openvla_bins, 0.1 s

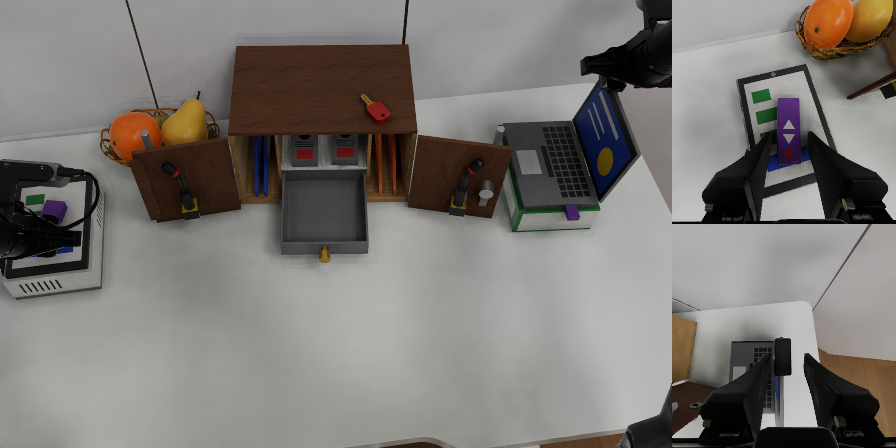R 399 -203 970, -3 7 100, 100 -3 3, 41. L -402 12 953, 7 1 100, 99 8 -7, 44. Camera 869, 0 -56 -83

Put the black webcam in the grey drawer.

128 128 128 128 128 128 107 128 128 128 128 128 128 113
